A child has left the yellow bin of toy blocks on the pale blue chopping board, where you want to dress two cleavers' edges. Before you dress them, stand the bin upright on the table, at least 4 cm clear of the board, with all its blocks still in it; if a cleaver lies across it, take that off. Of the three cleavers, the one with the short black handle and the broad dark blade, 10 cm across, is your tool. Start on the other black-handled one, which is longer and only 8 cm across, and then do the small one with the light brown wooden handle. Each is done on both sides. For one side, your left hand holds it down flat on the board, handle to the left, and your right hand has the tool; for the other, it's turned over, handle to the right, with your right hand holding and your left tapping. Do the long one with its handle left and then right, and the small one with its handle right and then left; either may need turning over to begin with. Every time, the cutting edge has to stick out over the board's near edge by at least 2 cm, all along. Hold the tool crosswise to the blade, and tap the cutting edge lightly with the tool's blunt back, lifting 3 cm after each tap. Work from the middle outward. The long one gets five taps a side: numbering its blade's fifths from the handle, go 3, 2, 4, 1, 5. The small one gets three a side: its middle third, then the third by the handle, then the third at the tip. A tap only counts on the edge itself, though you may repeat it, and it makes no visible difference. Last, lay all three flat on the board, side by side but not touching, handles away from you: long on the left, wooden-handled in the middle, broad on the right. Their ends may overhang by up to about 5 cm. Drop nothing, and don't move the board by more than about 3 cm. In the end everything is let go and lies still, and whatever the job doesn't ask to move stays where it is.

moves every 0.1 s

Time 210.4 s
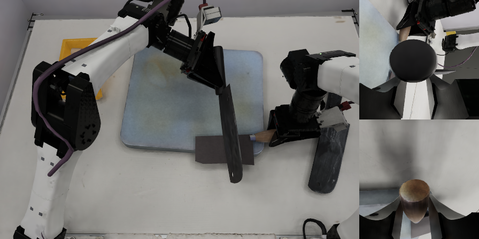C565 R557679317502598482503482402035 L523645340589533469518411457031

R501506495 L500543501
R501506495 L500539501
R501506495 L500536500
R501506495 L499528500
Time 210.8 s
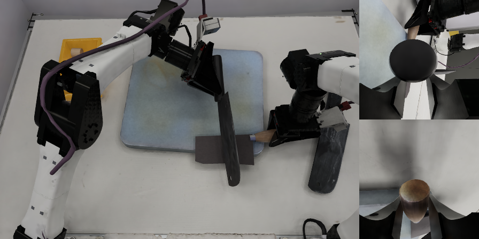C565 R557679317502598482503482402035 L523653340589533468518411458031

R501506495 L499523500
R501506495 L499497501
R501506495 L499474501
R501506495 L499457501
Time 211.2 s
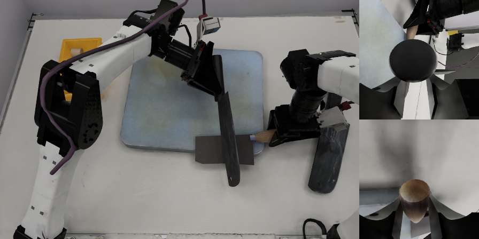C565 R557679317502598482503482402035 L523650340589532468517411458031

R501506495 L499444501
R501506495 L513460496
R501506495 L526481491496500501490
R501506494 L538502489493500501490
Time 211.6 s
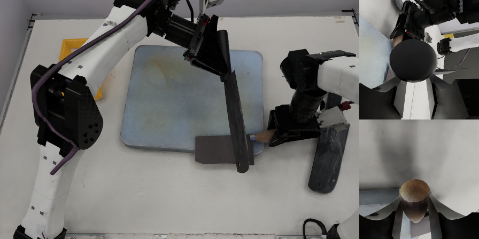C565 R557679317502598482503482402035 L526634342591530470514413453031

R501506495 L538511490493501501490
R501506495 L529528494496500501490
R501506495 L516543501
R501506494 L505540507499497501490
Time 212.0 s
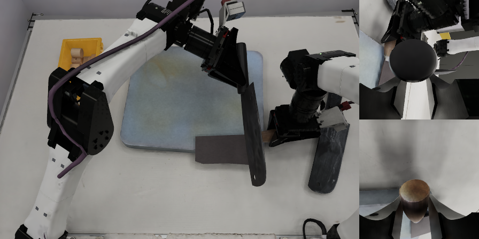C565 R557679317502598482503482402035 L534641337589529465513410458031

R501506495 L501538509500497501490
R501506495 L502532510503497500490
R501506495 L502535508502498500490
R501506495 L501541506
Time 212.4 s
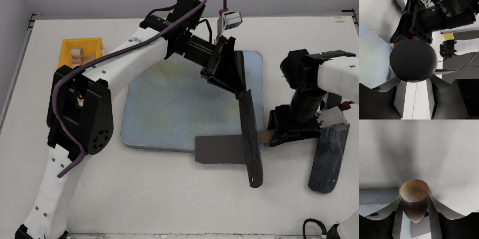C565 R557679317502598482503482402035 L535647338590529466512410457031

R501506495 L501540505
R501506495 L500539505
R501506495 L500531504
R501506495 L500524504
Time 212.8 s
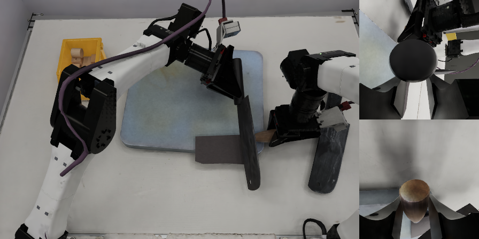C565 R557679317502598482503482402035 L535654338589529466513410458031

R501506495 L500495504
R501506494 L500471504
R501506495 L500453504
R501506495 L499440504
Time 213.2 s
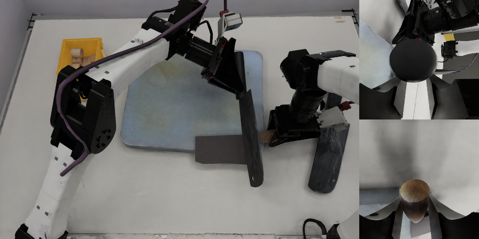C565 R557679317502598482503482402035 L535645339590528466512411457031

R501506495 L483459502500498502490
R501506495 L466484499497497505490
R501506495 L452505498495497507490
R501506495 L457506498497498506490
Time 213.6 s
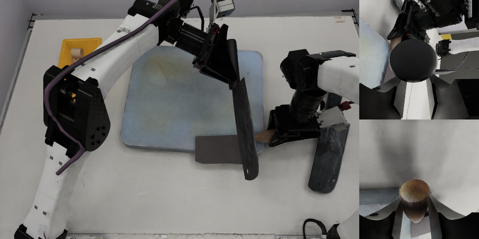C565 R557679317502598482503482402035 L528640341590531468516410459031

R501506495 L457498497500499503490
R501506495 L457492494502501502490
R501506495 L454490490502501502490
R501506495 L462490488
